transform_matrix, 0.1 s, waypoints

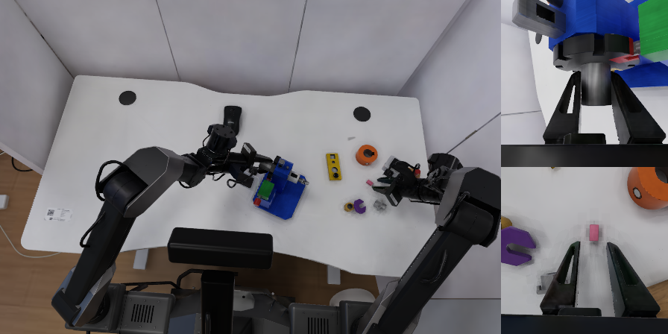R 391 -399 32, 33 50 -80, 82 -57 -2, 26. L 395 -59 93, 22 -85 -49, -65 24 -72, 26. Camera 40 -35 947, 37 2 -93, 9 -100 1
right matrix: 0.469 0.819 0.330 0.391 0.650 -0.573 0.499 -0.399 0.598 -0.020 -0.801 0.032; gripper: 0.026
left matrix: -0.726 -0.652 0.219 0.395 -0.474 0.245 -0.846 -0.059 0.498 -0.718 -0.487 0.093; gripper: 0.026

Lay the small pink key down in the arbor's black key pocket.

right matrix: 0.458 0.824 0.333 0.398 0.662 -0.567 0.490 -0.389 0.592 -0.004 -0.806 0.021
left matrix: -0.722 -0.656 0.222 0.395 -0.476 0.238 -0.847 -0.059 0.502 -0.717 -0.484 0.093; gripper: 0.014
